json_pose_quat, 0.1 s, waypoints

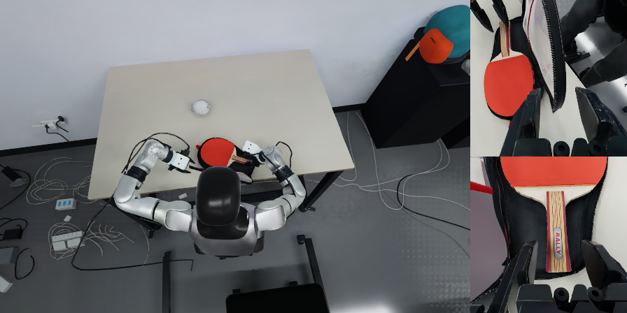R 318 -91 46, 25 56 -79, 92 -39 1, 45. L 237 145 142, -3 -64 -77, -86 41 -30, 36. Camera -191 -36 1052, 46 0 -89, 0 -100 0
{"right": {"position": [0.318, -0.091, 0.046], "rotation": [0.174, -0.787, -0.525, -0.273], "gripper": 0.045}, "left": {"position": [0.237, 0.145, 0.142], "rotation": [0.180, 0.461, -0.820, 0.287], "gripper": 0.036}}

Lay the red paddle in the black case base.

{"right": {"position": [0.318, -0.121, 0.081], "rotation": [0.181, -0.787, -0.524, -0.272], "gripper": 0.046}, "left": {"position": [0.237, 0.150, 0.152], "rotation": [0.178, 0.465, -0.819, 0.285], "gripper": 0.040}}
